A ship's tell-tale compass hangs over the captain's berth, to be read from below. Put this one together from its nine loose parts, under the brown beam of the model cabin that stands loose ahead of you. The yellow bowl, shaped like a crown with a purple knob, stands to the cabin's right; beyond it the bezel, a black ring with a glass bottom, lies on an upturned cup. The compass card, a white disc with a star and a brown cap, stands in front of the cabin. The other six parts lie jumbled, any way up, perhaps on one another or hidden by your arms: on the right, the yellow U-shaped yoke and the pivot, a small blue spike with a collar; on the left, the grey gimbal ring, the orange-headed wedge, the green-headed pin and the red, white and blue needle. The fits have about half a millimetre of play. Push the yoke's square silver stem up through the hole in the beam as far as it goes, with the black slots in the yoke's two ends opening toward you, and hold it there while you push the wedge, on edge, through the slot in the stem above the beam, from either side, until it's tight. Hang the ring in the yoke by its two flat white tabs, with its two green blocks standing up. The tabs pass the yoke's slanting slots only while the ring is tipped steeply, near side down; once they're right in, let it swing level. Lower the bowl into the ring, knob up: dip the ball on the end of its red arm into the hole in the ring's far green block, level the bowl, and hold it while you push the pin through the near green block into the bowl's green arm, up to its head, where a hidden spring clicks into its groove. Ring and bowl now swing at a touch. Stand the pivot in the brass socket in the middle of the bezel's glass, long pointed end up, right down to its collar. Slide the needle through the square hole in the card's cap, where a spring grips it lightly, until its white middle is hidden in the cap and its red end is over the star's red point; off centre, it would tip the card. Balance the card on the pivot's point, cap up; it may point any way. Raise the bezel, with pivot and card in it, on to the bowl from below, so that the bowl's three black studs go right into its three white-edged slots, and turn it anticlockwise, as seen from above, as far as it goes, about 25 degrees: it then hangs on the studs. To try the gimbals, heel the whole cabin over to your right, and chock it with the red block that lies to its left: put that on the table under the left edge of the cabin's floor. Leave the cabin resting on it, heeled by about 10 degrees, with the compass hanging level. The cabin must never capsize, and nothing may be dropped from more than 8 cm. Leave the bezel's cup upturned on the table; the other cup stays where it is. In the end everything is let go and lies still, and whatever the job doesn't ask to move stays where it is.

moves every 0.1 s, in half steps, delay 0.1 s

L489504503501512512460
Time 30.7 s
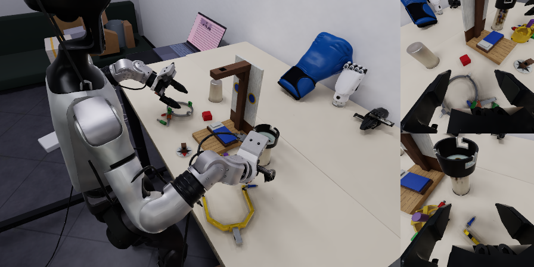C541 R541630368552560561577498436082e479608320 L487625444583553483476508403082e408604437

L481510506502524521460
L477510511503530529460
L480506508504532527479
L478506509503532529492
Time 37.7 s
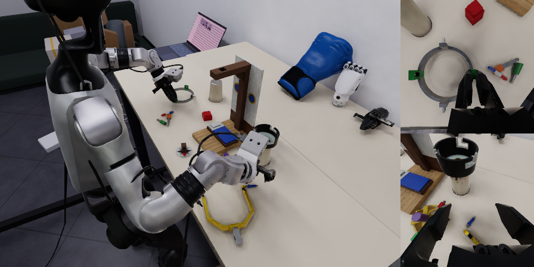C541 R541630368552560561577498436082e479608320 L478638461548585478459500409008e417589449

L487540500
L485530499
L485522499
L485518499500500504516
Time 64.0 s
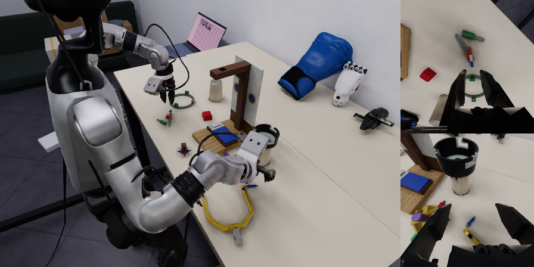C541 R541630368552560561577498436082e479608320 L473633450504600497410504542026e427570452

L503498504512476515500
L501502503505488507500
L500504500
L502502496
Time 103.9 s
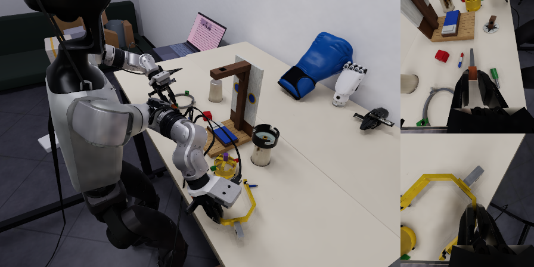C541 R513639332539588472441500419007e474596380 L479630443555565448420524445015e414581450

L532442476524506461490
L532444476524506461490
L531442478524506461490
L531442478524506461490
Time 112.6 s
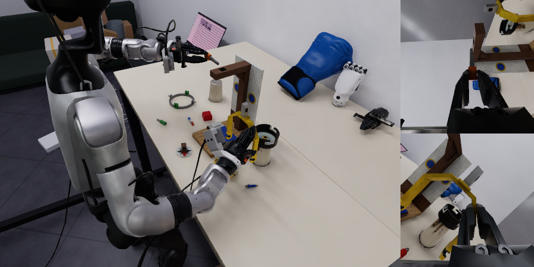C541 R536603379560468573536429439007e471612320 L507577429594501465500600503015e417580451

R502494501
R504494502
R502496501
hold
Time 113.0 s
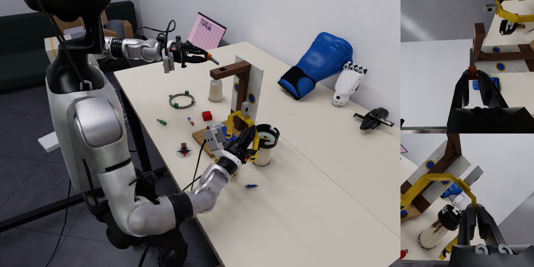C541 R536603379560467573536430439007e471612320 L507577429594501465500600503015e417580451

hold
hold
R492498516
R483498534
R476498546
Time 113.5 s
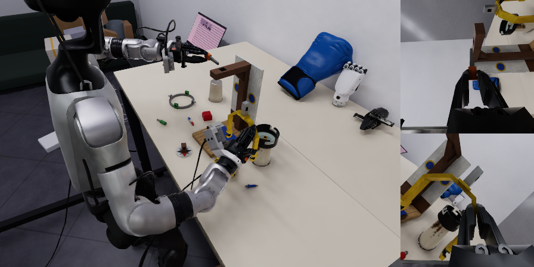C541 R536602380560467573536430438007e471613321 L507577429594501465500600503015e417580451

R475502550
R475502550
R474500552
R474498552
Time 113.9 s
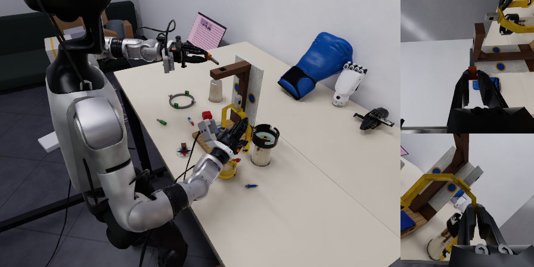C541 R532603388560467573536430438007e469615325 L507577429594501465500600503015e417580451

R473498553
R473498553
R474498552
R479498536
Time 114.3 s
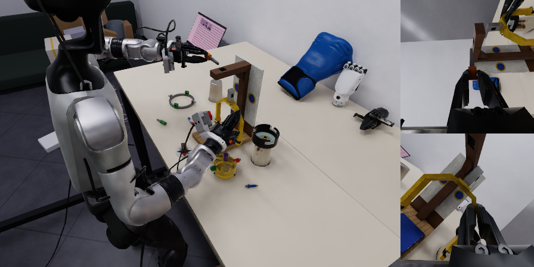C541 R528603396560467573536430438007e468617329 L507577429594501465500600503015e417580451

R481498533
R482498531
R482496531
R482496527
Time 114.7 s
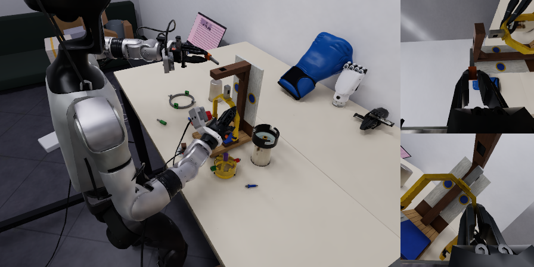C541 R526603401560467573536430438007e467618333 L507577429594501465500600503015e417580451

R482486527
R482472527
R485474521
R488486514
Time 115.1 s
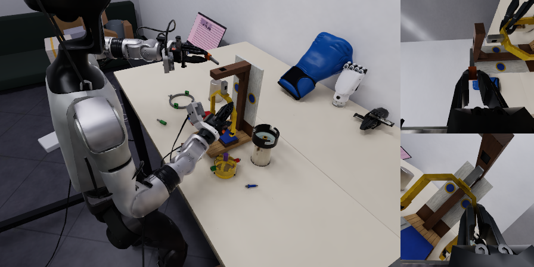C541 R525601404561467572536430438007e466619335 L507577429594501465500600503015e417580451

R491494509
R491494509
R491494509
R491494509
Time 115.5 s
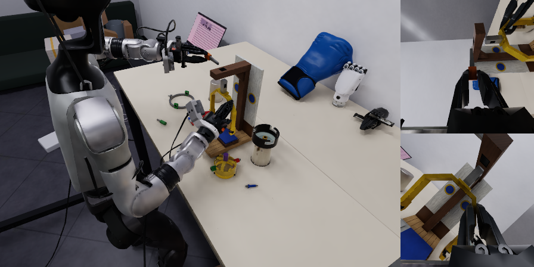C541 R524600405560467573536430438007e466619335 L507577429594501465500600503015e417580451

R494496508
R495498504
hold
hold
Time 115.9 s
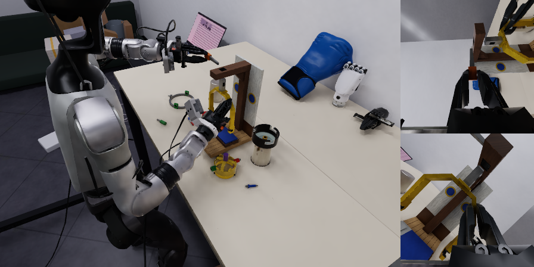C541 R523600406560467573536430439007e466619335 L507577429594501465500600503015e417580451

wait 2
R500494500504500500494
R499490497506498501494
R499488497506498501494
R499488497
R502492496
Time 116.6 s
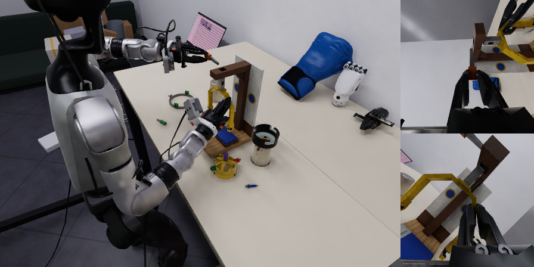C541 R523598406559465573536431438007e466619336 L507577429594501465500600503015e417580451

R504492497
R504494497
R504494497
R504488497
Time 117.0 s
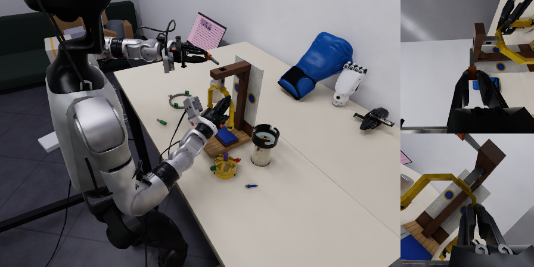C541 R523597406559465573536431438007e466619336 L507577429594501465500600503015e417580451

R502484496
R501484498
R501482498
R500480500
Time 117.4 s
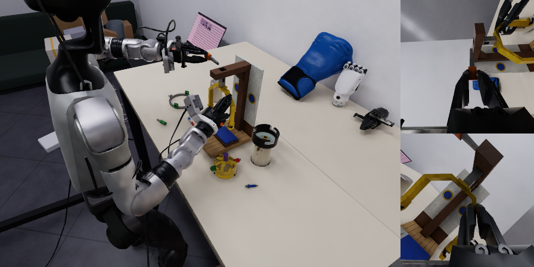C541 R523596405559466573536431438007e466619336 L507577429594501465500600503015e417580451

R500482500
R501482498
R499480497
R499482497
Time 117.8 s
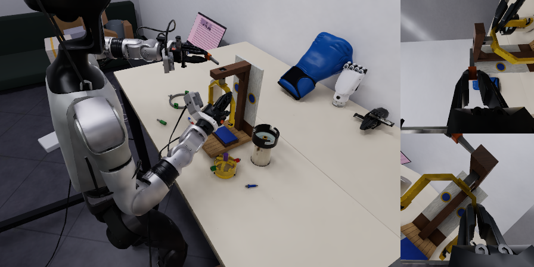C541 R523594405559466573536431438007e466619336 L507577429594501465500600503015e417580451

R501482498
R500480500
R501482498
R501482498
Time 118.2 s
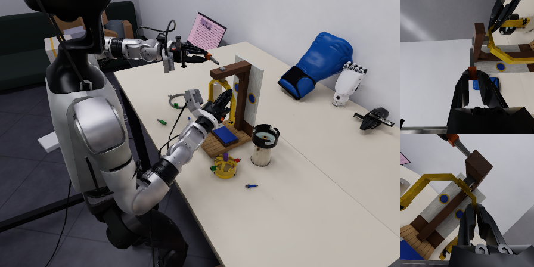C541 R523591405559466573536431438007e466619336 L507577429594501465500600503015e417580451

R499480497
R499482497
R499482497
R501478498
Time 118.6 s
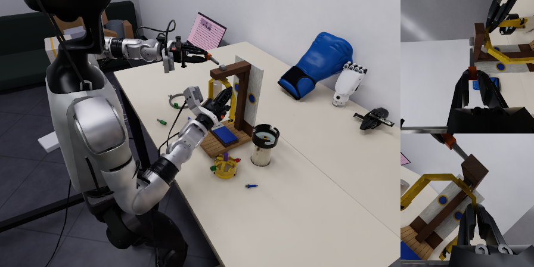C541 R523590405559466573537431438007e467619337 L507577429594501465500600503015e417580451

R501476498
R499478497
R499482497
R499480497
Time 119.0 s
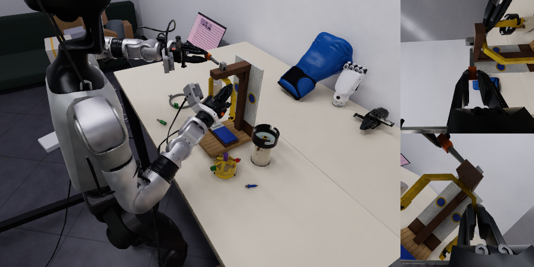C541 R523588405559467573537430439007e467619337 L507577429594501465500600503015e417580451

R499480497
R500500500500500500494
hold
hold
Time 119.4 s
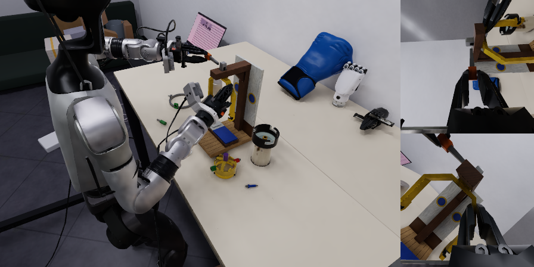C541 R523588405560468574538430439007e467619337 L507577429594501465500600503015e418580451

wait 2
L503502495501500503490
L505504489
L506504488
L505508489501498503490
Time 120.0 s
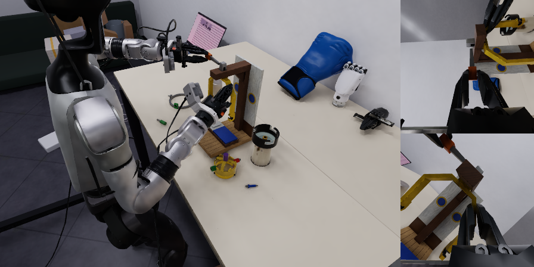C541 R523588405560468574538430439007e467619337 L507577428594501465500600503015e418580451

L505508489
L505506489
L505504491
L504504493
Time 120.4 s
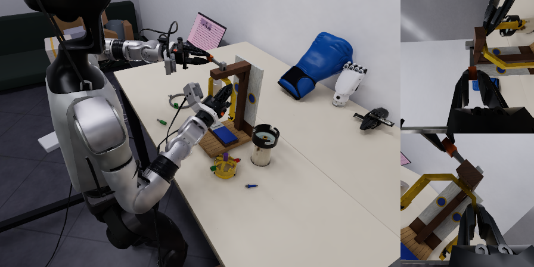C541 R523588405560468574538430439007e467619337 L508577426594502466499600503015e419581451

L502504492
L502504492
L502504492
L505502489
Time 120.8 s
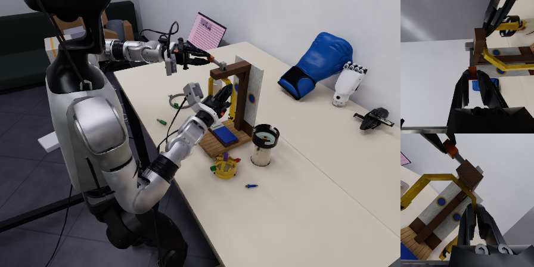C541 R523588405560468574538430439007e467619337 L509578425594502466499600503015e420582451

L507502486
L507502486
L505502485
L506502483
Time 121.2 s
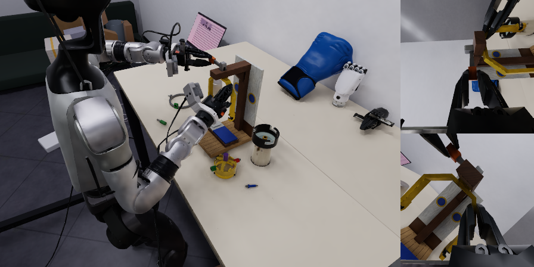C541 R523588405560468574538430439007e467619337 L510578424594502466499600503015e422583451

L508502484
L508502484
L508500484
L507500486
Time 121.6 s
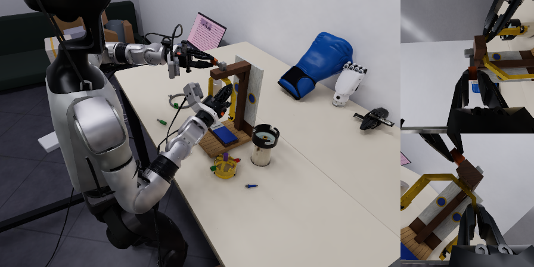C541 R523588405560468574538430439007e467619337 L511578421594503466498600503015e424584451

L507500486
L506500483
L507500481
R496502503 L500500500500500500490
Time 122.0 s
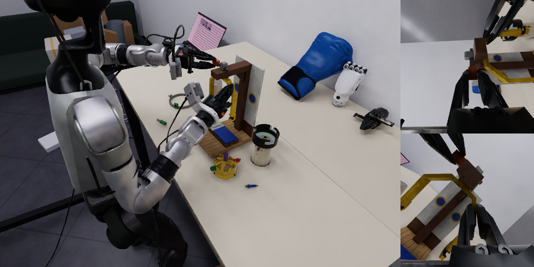C541 R524588405560467573537431438007e467619337 L512578420594502467499600503015e425585450

R495502504 L500500500
R495500504
hold
hold
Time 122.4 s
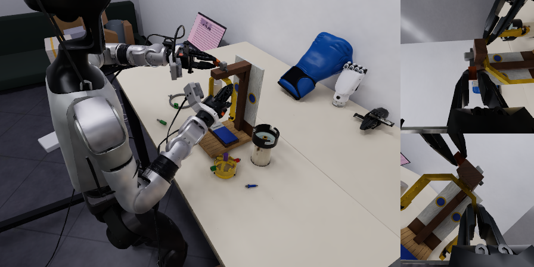C541 R523588405560467573537431438007e467619337 L513578420594503467499600504015e426585450

R500500500499500502516 L500500500498500499516
R498500499499500502516 L500500500498500499516
R501504498499500502512 L501498503498498499512
R508516497495502504500
R508516497495502504500
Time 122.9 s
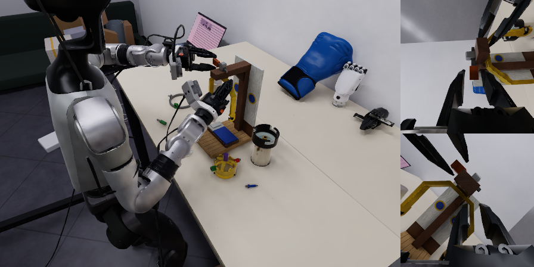C541 R522585406558465574537431438022e467619337 L513577420594502467500600503029e426585450

R506514496495502504500 L499502497
R505510498 L499502497
R504506497
hold
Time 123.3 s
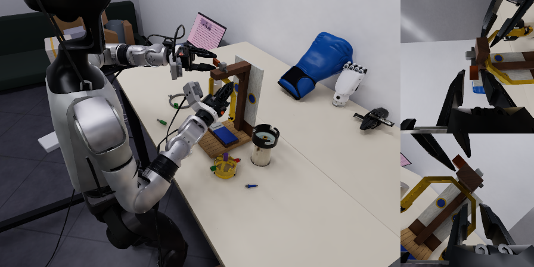C541 R523587406559467574538431439022e467619337 L513577420595502467499600503029e426585450

R489508486 L481502506
R477514470 L462502512
R466512460 L449502517
R464504461505500496500 L446496513
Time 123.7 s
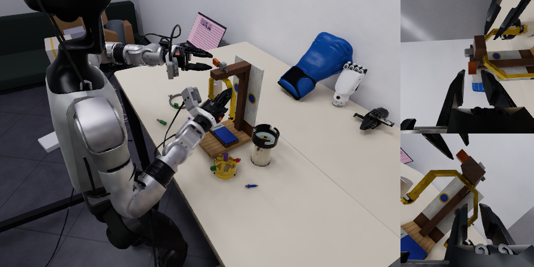C541 R521591402560470574539430440022e464619334 L509578422595503468499600504029e422583451

R476516463505494512515 L458512517493496510500
R487528464507486526515 L470528523483488520500
R497536462508482538508 L479540528477482527500
R499540463509482540500 L480548535477478531500
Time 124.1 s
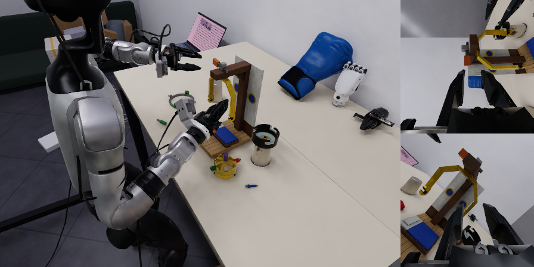C541 R518596395560476576548435441036e458618327 L502581425596508472491600498029e413578450

R501540462508482542500 L480550535478478534500
R501542462508482542500 L480552535478476534500
R502546461507484544500 L478552534476476533500
R502548461507484544500 L477556536476476533500
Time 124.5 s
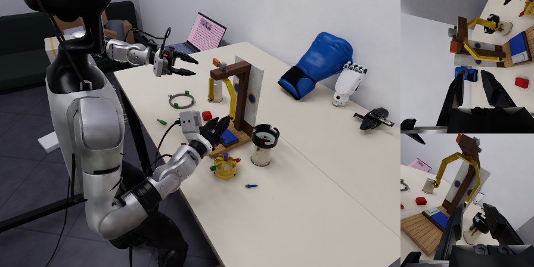C541 R518605389556488582569452446036e456616321 L499588431596522482475595483029e410575450

R502548461505484543500 L477556536478478534500
R505548460505484543500 L477554536478478534500
R504548457505484543500 L476554537477478536500
R504550457505484543500 L476556539477476536500
